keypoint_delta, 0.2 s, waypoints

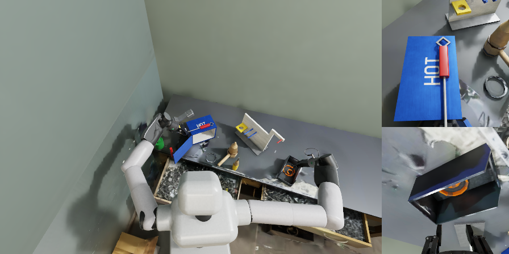R 652 1207 519, -17 90 39, -92 0 -40, 40. L -44 1179 751, 53 82 20, 35 0 -94, 5. Camera 1340, -2 83 56, 100 2 0

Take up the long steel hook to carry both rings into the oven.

R500500500504500502496500498 L500487498499500505502500496
